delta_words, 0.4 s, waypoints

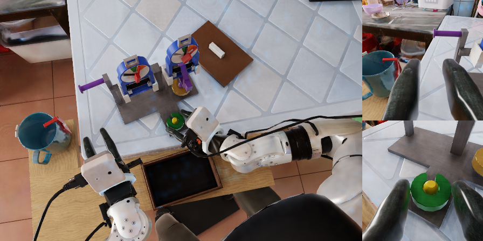R -8 624 156, -75 40 53, 59 4 81, 40. L -156 504 98, -44 15 89, 90 1 44, 21. Camera 680, 0 97 25, 100 0 0

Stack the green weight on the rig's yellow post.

R down 10 near 1 tipaway 0 close 40 L right 0 tipaway 0 open 1
